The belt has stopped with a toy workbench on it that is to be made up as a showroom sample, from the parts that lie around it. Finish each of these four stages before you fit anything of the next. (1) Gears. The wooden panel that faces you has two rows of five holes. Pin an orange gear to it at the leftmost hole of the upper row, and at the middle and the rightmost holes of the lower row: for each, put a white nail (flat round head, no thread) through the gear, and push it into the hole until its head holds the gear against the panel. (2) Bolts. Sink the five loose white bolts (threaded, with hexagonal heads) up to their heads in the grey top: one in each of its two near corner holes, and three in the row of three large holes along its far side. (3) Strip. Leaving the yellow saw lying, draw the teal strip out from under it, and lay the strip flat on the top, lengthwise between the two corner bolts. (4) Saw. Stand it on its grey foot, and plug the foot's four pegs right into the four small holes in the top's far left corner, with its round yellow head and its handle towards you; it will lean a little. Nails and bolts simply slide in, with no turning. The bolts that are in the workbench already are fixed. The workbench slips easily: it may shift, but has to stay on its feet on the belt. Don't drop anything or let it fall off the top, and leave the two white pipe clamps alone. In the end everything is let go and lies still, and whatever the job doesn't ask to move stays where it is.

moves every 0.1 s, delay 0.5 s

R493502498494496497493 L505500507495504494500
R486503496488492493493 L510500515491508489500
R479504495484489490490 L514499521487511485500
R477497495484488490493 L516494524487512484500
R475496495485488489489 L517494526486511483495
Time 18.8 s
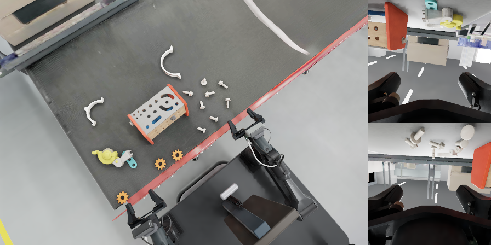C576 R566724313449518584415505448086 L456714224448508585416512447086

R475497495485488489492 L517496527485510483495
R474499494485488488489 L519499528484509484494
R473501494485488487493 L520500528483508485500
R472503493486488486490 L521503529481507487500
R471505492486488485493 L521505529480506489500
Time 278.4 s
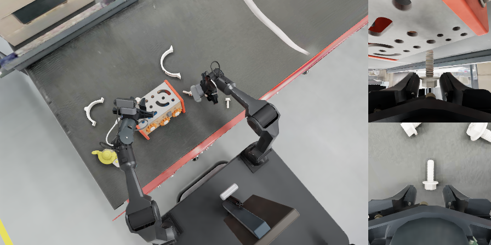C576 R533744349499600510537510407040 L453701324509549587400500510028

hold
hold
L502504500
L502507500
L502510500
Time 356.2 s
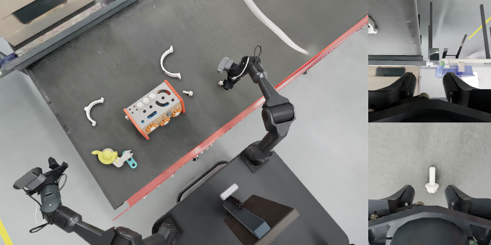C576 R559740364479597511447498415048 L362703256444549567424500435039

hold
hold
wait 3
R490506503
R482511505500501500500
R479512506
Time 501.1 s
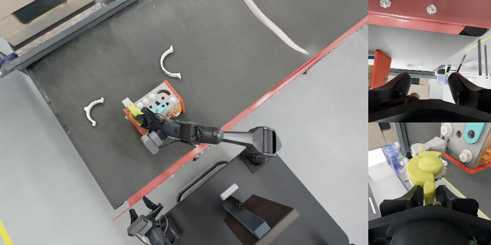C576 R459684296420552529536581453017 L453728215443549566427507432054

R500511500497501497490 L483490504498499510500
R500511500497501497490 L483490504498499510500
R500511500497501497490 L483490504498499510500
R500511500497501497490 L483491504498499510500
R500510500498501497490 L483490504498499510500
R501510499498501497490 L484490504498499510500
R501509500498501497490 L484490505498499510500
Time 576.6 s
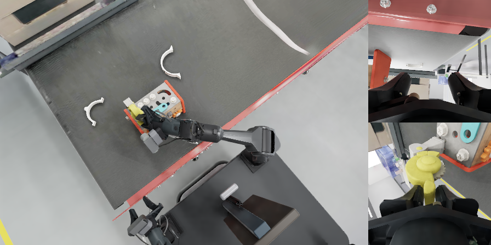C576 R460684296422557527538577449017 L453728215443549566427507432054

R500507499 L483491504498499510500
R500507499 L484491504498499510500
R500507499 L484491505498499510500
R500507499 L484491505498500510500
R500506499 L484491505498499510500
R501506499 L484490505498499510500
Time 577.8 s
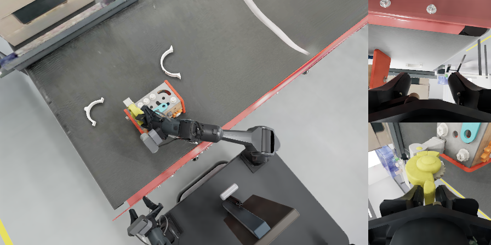C576 R459684296422557527539577449017 L453728215443549566428507431055

R505506498500501500490 L483490504498499510500
R505505497 L483490504498499510500
R505505497499501501490 L483491504498499510500
R505505497 L483491504498499510500
R505505497500500501490 L483490504498499510500
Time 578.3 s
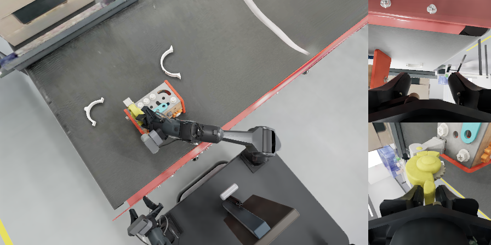C576 R460684296421555527538578450017 L453728215443549566427507432055

R504505498 L483491504498499510500
R503504499 L484491505498499510500
R502504499 L484491505497500510500
R502503499 L484490505497500511500
R502503499 L484491505498500510500
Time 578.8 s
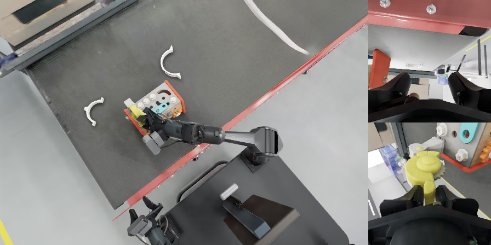C576 R461685295420554528536579451017 L453728215443549566428507431055

R502503499 L484491504498499510500
R502503499 L484491505498499510500
R502503499 L484491505498499510500
R502503500 L484490505498499510500
R501503500 L484490504498499510500
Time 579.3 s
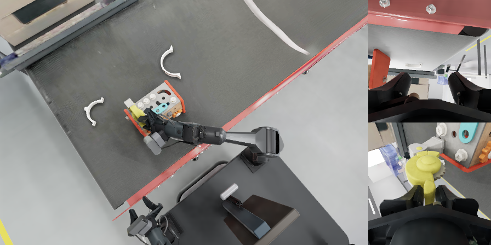C576 R461685295420553528536580451017 L453728215443549565428507431055

R501502500 L483491504498499510500
R500498500 L483491504498499510500
R500497501 L483491504498499510500
R500496501 L483491503498499510500
R500496501 L482491503498498510500
R499497500 L482491503498498510500
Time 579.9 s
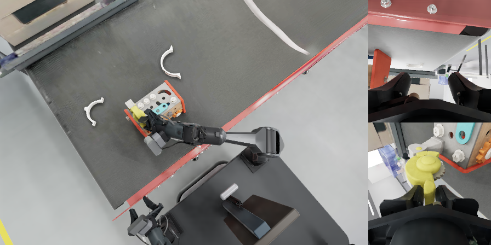C576 R461687295421554528537579451017 L453728215443549566427507432055

R499498500500500499490 L483491504498499510500
R498499500 L483491504498499510500
R498499500501500498490 L483491504498499510500
R498499499 L483490504498499510500
R498499499501500497490 L484490505498499510500
R498499500 L484490505498500510500
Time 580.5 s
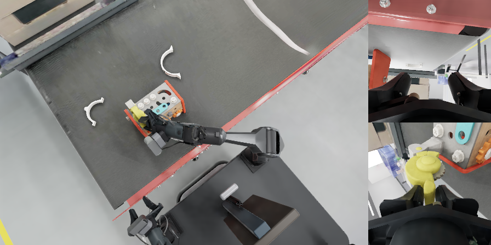C576 R461687295421554528537579451017 L453728215443549566428507431055

L484491505498500510500
L484491505498499510500
L483491504498499510500
L483490504497499510500
L483491504498499510500
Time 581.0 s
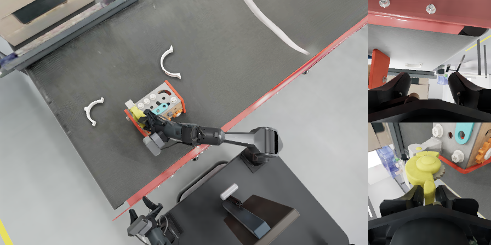C576 R461687294422556528538578451017 L453728215442549565428507431055

L483491504498499510500
L483490504498499510500
L483491504497499510500
L484491504497499510500
L484490505498500510500
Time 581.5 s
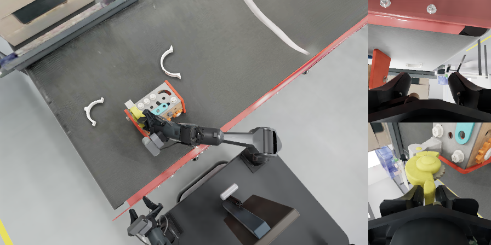C576 R461687294423557528539578451017 L453728215443549566428507431055

L484491505498499510500
L484491505498499510500
R500500500500500500514 L484490504498499510500
R500500500500500500508 L484491504498499510500
R500500500500500500506 L483491504498499510500
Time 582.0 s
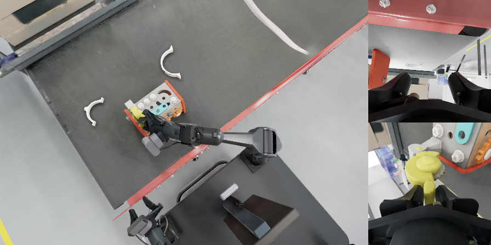C576 R461687294423557528540578451017 L453728215443549565428507431055

R499497499 L483491504498499510500
R498497499 L483491504498499510500
R498497500 L483491504498499510500
R499497500 L483491504498499510500
R499497500501499502525 L483490504498499510500
R498497500501499502525 L483490504498499510500
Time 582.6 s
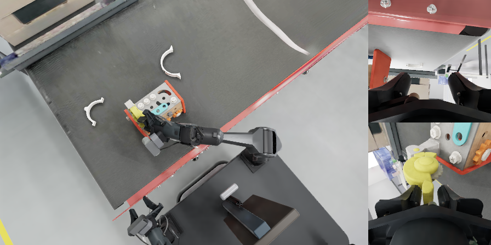C576 R461688294424558528541577451025 L453728215443549566427507432055

R498497500501499502514 L483491504498499510500
R498496499 L483491504498499510500
R498495499 L484491504498499510500
R498495499 L484491505498500510500
R498496500 L484491505497500510500
R505491497 L484490504497500510500
R512486494 L484490504498499510500
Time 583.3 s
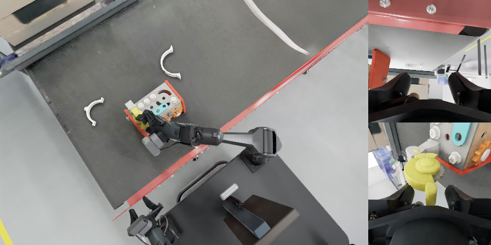C576 R461688294424559528541577451049 L453728215443549566428508431055

R519481492 L484491505498499510500
R523476492 L484491505498499510500
R524475492 L484490505497499510500
R524477493 L484491505498500510500
R516484496 L484491504498499510500
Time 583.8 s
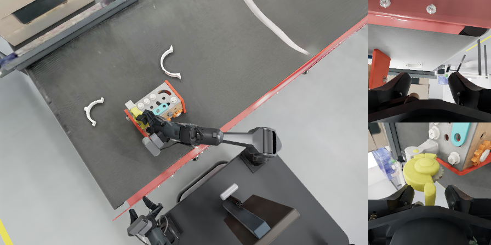C576 R462689294424559528541577451049 L453728215443549566428507431055

R509490499 L483491504498499510500
R503495500 L483490504498499510500
R501497501 L483490504498499510500
R501496501 L483491504498499510500
R501496501 L483491504498499510500
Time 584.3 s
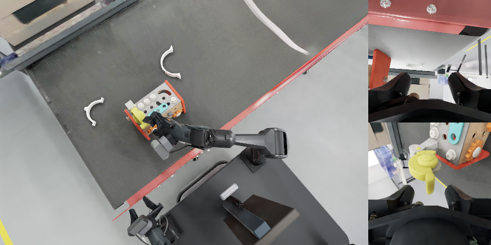C576 R470682290423558527541577451049 L453728215443549566427507432055

R501496501 L484491504498499510500
R501496501 L484490505498499510500
R501496501 L484490505497500510500
R501496501 L484491505497500510500
R501496501 L484490505498499510500
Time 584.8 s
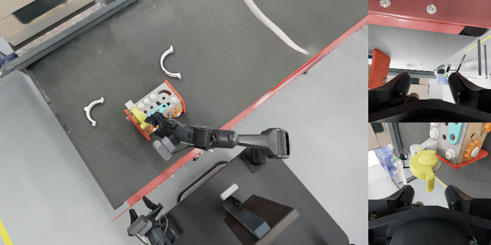C576 R471681290423558527541577451049 L453728215443549566428508431055

R500496500 L484491505498499510500
R499497500 L484491505498499510500
R499498500 L484490504498499510500
R499498500 L483490504498499510500
R499498500 L483491504498499510500
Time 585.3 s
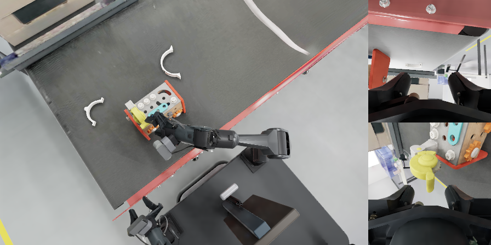C576 R471681290423558528541577451049 L453728215443549565428507431055

R499498500 L483491504498499510500
R499497500 L483491504498499510500
R499497500 L483491503498499510500
R499498500 L483491504498499510500
R499498500 L483490504498499510500
